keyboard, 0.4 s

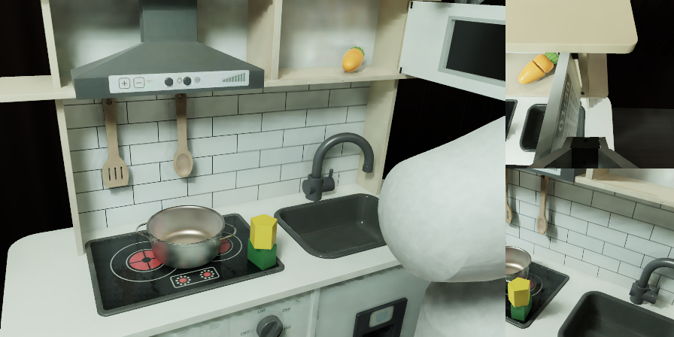R 336 16 730, -19 91 38, 90 0 44, 0. Camera 397, 1 39 92, 100 -4 0

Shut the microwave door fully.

> a42 s8 i3 j1
